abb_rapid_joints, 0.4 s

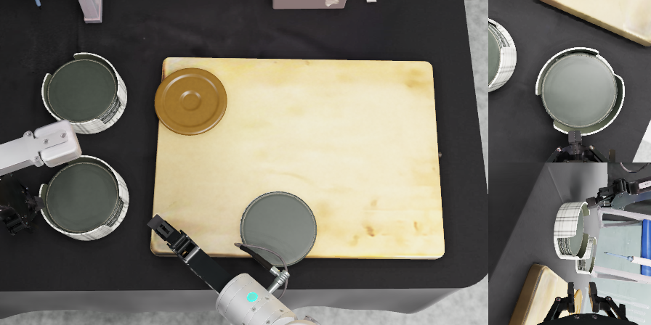R joints -22 55 -29 -121 -62 -3 -1, 307 -75 68, 61 72 -34, 22 26 94, 19. L joints -96 43 124 -112 -87 46 8, 340 107 44, 11 -24 -97, -90 -43 0, 0. Camera 157 -201 873, 29 3 -96, 3 -100 -2
T_ROB_R: MoveAbsJ [-21.5,55.5,-29.4,-120.6,-61.8,-2.6,-1.0], vmax, fine, tool0;
T_ROB_R: g_MoveTo 19.2;
T_ROB_L: MoveAbsJ [-96.0,42.6,123.5,-111.7,-87.4,45.7,7.9], vmax, fine, tool0;
T_ROB_L: g_MoveTo 0.0;

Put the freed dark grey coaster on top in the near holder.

T_ROB_R: MoveAbsJ [-39.6,59.8,-23.6,-124.2,-60.4,13.0,-10.7], vmax, fine, tool0;
T_ROB_R: g_MoveTo 20.2;
T_ROB_L: MoveAbsJ [-95.5,42.6,123.8,-111.6,-87.1,45.4,8.2], vmax, fine, tool0;
